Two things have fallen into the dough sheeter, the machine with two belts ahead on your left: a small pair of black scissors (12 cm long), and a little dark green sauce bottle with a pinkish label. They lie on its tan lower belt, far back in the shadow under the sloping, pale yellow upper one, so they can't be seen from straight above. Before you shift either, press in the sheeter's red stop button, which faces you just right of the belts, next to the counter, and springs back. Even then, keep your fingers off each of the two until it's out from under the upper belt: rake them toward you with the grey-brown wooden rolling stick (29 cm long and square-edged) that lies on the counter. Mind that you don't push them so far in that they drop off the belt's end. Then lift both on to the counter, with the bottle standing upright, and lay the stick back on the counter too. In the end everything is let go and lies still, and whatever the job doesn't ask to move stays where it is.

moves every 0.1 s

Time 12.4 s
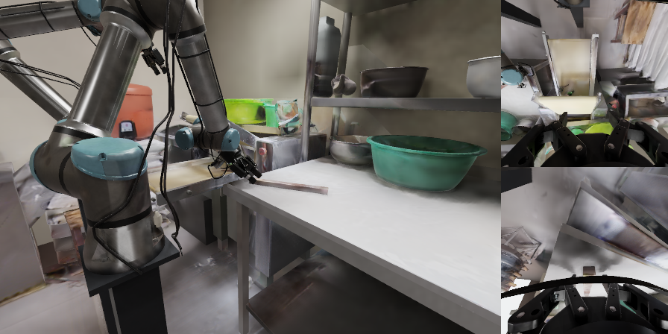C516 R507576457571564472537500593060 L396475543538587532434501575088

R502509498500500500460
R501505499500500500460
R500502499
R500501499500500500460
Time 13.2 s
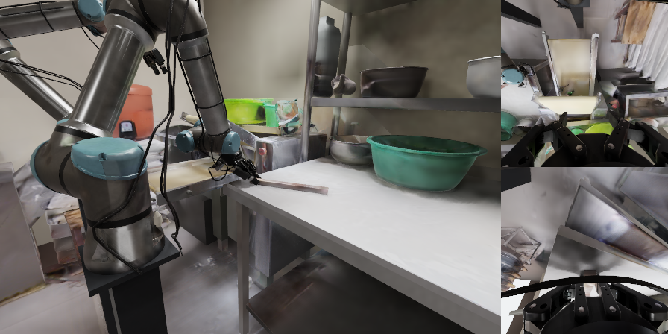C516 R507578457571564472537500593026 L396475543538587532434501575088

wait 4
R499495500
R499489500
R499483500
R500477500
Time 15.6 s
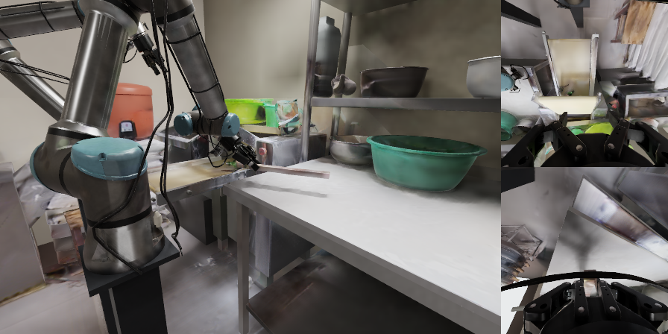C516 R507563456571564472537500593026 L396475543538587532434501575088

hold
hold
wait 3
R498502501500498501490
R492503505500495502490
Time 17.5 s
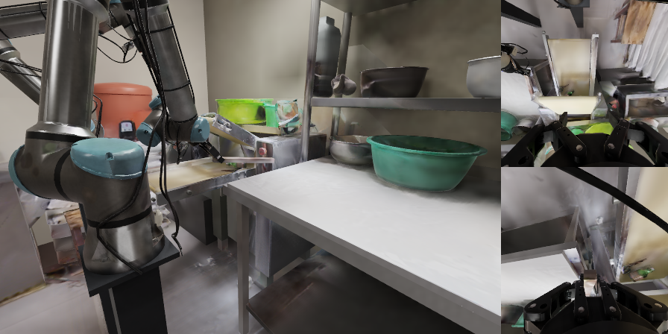C516 R467561478559573534450499587026 L396475543538587532434501575088

R440482515503465495490
R455485510503474496490
R470490506502483497490
R482494503501490498490
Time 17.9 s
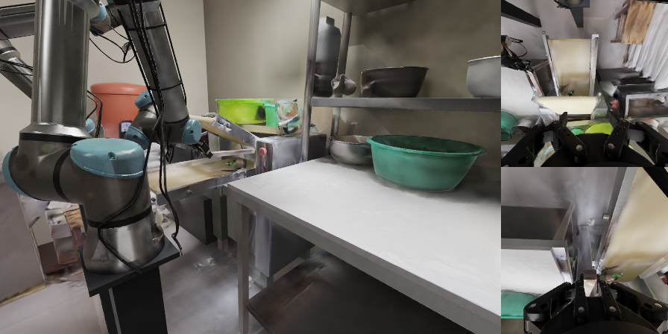C516 R455557481552570549431500572026 L395475543538587532434501575088

R490497501501495499490
R495499500
R497500499
R498501499
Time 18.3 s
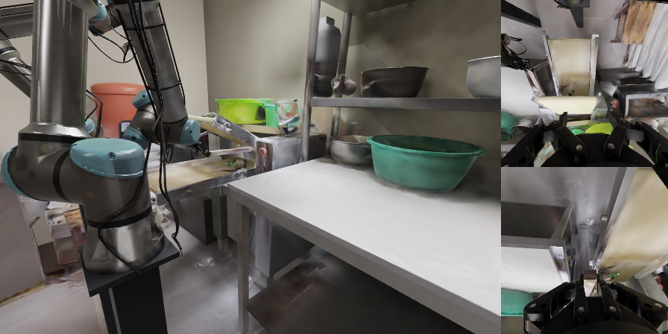C516 R454556481551569551429500570026 L395475543538587532434501575088

hold
R501503503499498501490
R507509514498495502490
R516518529496490503490
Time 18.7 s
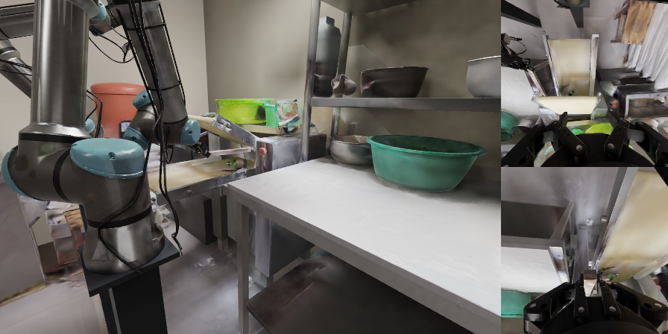C516 R454557482549570552427500569026 L395475543538587532434501575088

R528527545496484504490
R541534559496477504490
R554539567498472503490
R565541570500468502490
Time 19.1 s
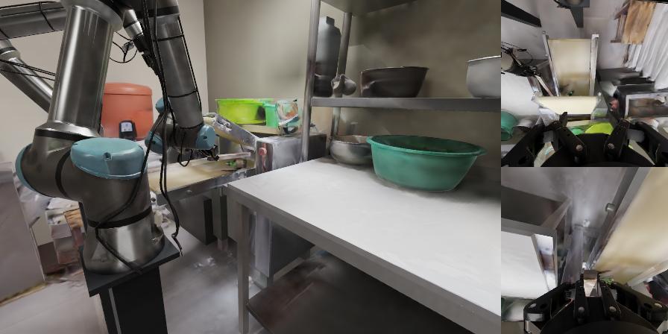C516 R462565494537573557417499555026 L395475543538587532434501575088

R574540566504466500490
R578536558506467498490
R577531547509470496490
R569524535509474495490
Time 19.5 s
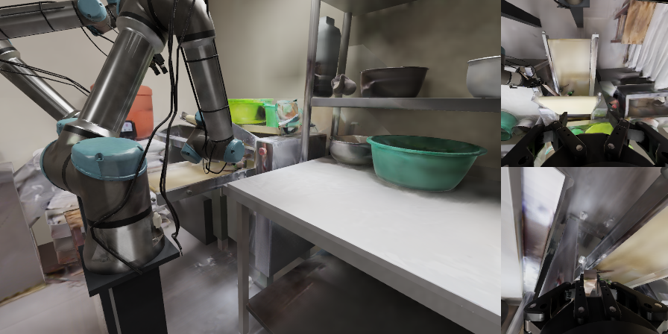C516 R477573508522572566406498533026 L396475543538587532434501575088

R554517523508481496490
R537511514506488497490
R523506507503493498490
R513504504502497499490
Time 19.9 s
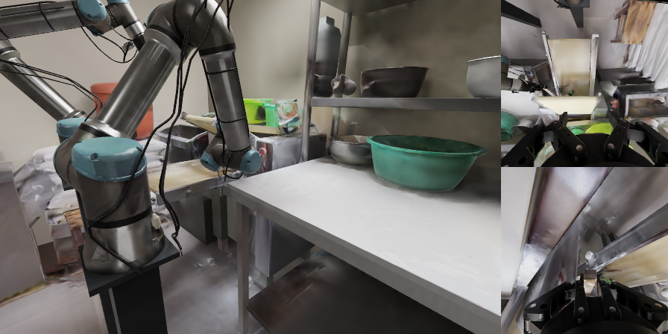C516 R489577513513566574402500518026 L396475543538587532434501575088

R507502502
R504501501
R503501501
R502501500
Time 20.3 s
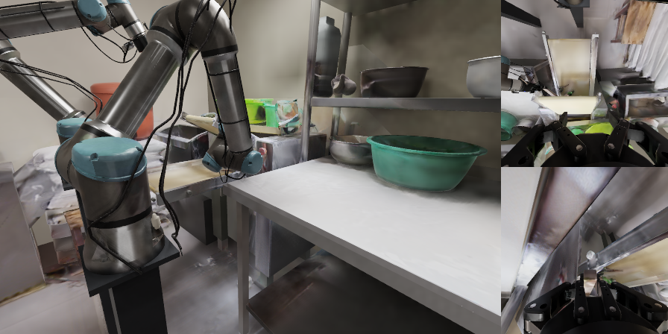C516 R490577514513566574402500517026 L396475543538587532434501575088

hold
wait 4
R500500500496500501490
R500500500492500501490
R498500500486500502490
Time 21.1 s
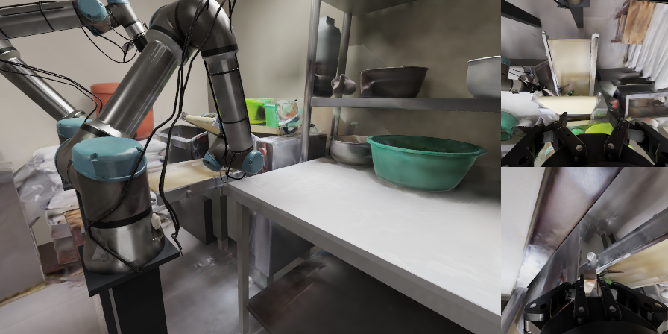C516 R491578513513567573402500518026 L396475543538587532434501575088

R496499500482499503490
R490499501484499502490
R484498502488499502490
R480498503493500501490
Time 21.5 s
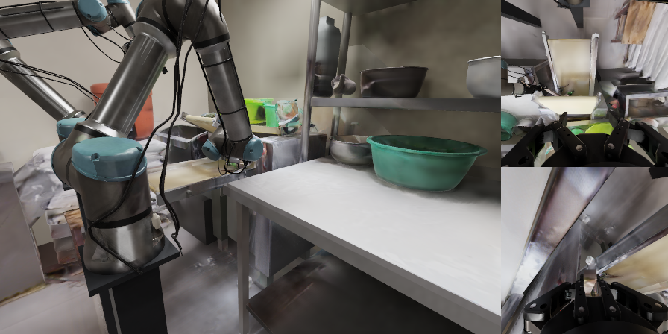C516 R489578514511577563401500517026 L396475543538587532434501575088

R477498504496500500490
R476498504
R480498503
R480498503500499500490
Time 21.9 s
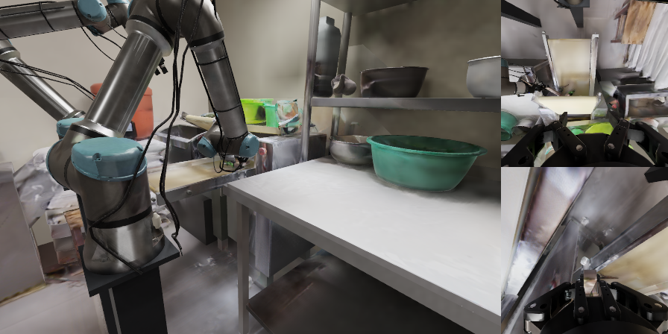C516 R484578515511579561402500517026 L396475543538587532434501575088

R479499503
R477499503500497500490
R476499504500497500490
R475499504500496500490
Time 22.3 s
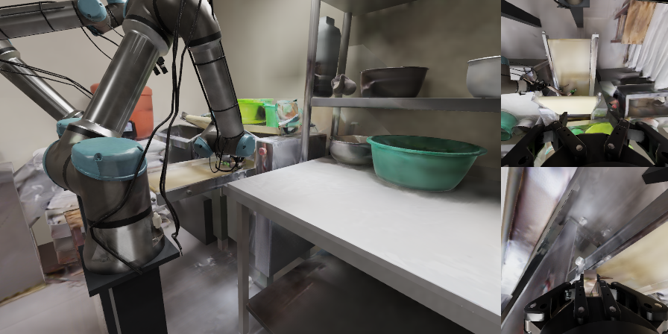C516 R479578515510579561401500516026 L396475543538587532434501575088

R480499503
R479499502500493500490
R479499502501490500490
R481499501501489500490
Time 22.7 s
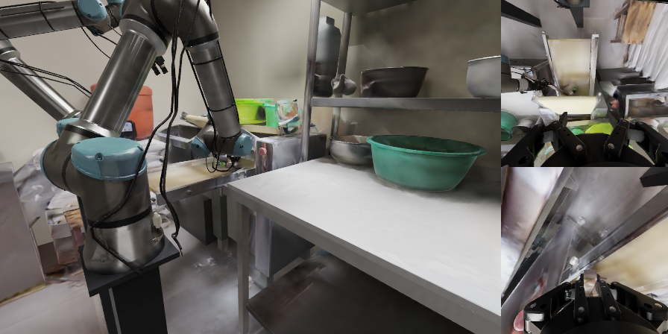C516 R474578516507579562401500511026 L396475543538587532434501575088

R479500501501486500490
R478500500501484500490
R477500499501481500490
R476500498501480500490
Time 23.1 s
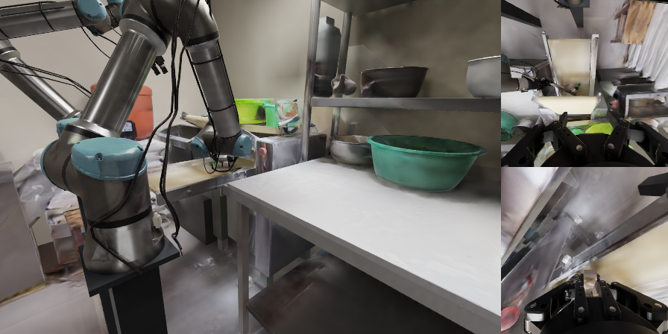C516 R469578516499578562400500498026 L396475543538587532434501575088

R476500497501479500490
R475501496501478500490
R476501495501478500490
R476501494501478501490
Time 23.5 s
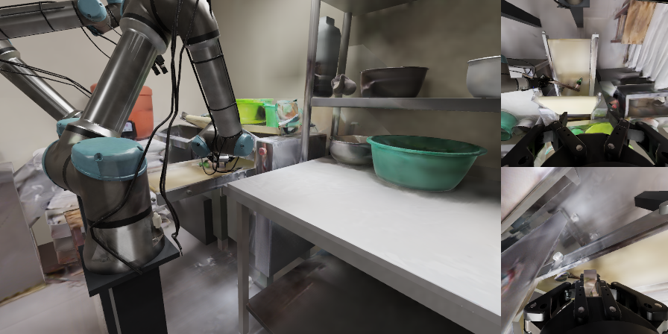C516 R464578516489578562402500483026 L396475543538587532434501575088

R476500492501478501490
R476500492501478501490
R476500490501478500490
R477500490501478500490
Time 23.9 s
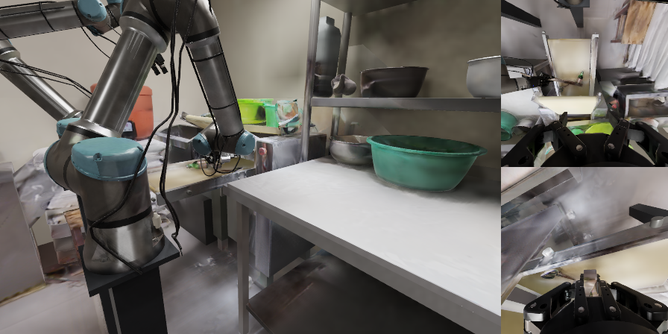C516 R458579514476577559407500463026 L396475543538587532434501575088

R478500489501479500490
R479500488501480500490
R483499490501484501490
R485499490501485501490
